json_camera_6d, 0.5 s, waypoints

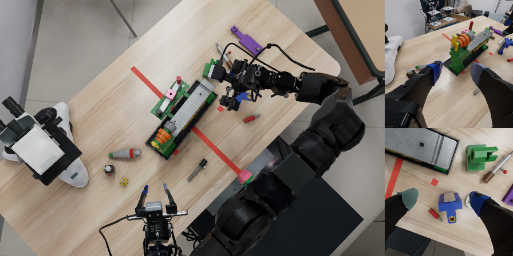R 109 -126 1331, -32 6 94, 33 -93 17, 80. L -104 166 1175, -8 -89 46, 100 -8 2, 44. Camera 1402, 0 -23 -97
{"right": {"position": [0.109, -0.126, 1.331], "rotation": [-0.889, -0.363, -0.280, 0.325, -0.930, 0.172], "gripper": 0.080}, "left": {"position": [-0.104, 0.166, 1.175], "rotation": [-0.025, -0.457, -0.889, 0.996, -0.084, 0.015], "gripper": 0.044}}

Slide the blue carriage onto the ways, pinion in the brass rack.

{"right": {"position": [0.156, -0.119, 1.357], "rotation": [-0.981, -0.188, 0.040, 0.192, -0.954, 0.229], "gripper": 0.080}, "left": {"position": [-0.104, 0.166, 1.175], "rotation": [-0.024, -0.458, -0.889, 0.996, -0.083, 0.016], "gripper": 0.044}}
